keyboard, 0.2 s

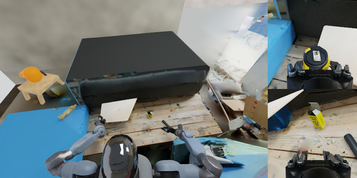R 291 1268 595, -59 59 55, 81 41 42, 41. L -413 1166 648, -28 64 71, 94 1 35, 72. Camera 1387, -2 72 69, 100 3 0

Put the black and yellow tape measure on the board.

R> d20 f1 s2 q1 l2 L> d7 r1 w16 x42
